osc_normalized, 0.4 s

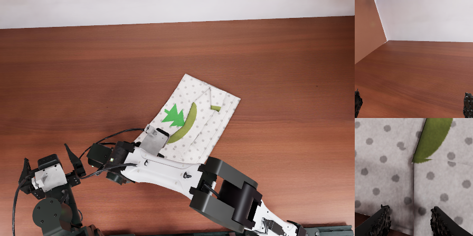R 252 99 41, 43 -26 -87, -54 -84 -2, 34. L 221 347 182, 91 40 -9, 38 -91 -18, 88. Camera 22 24 895, 37 0 -93, -3 -100 -1

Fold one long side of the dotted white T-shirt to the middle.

[0.003, 0.009, 0.000, 0.005, -0.004, -0.001, 0.23, 0.000, 0.000, 0.000, 0.000, 0.000, 0.000, -1.00]
